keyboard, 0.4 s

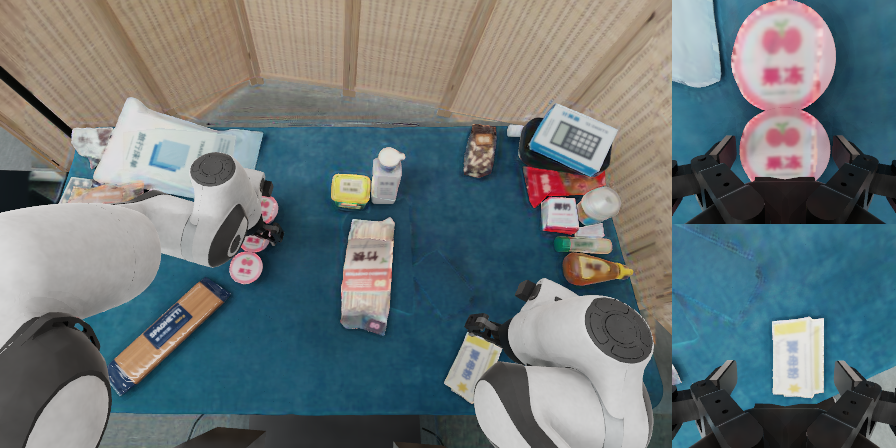R 297 749 48, -1 100 2, 86 2 -51, 85. L -193 847 294, 0 100 0, 98 0 -20, 85. Camera 879, 0 93 36, 100 0 0

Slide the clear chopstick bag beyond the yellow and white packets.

R> a34 f10 w30 e10 L> r29 s1
